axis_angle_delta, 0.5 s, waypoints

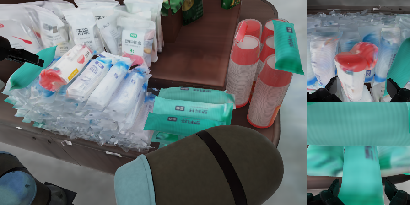R 308 -84 102, 56 -2 -83, -4 -100 0, 81. L 370 454 537, 49 2 -87, -1 100 2, 88. Camera -18 -220 965, 55 33 -77, 33 -93 -17

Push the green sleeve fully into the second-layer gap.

right position: -4.2 0.2 0.0; rotation: -0.04 -1.00 0.02 7.1; gripper: 8.0
left gripper: 8.8
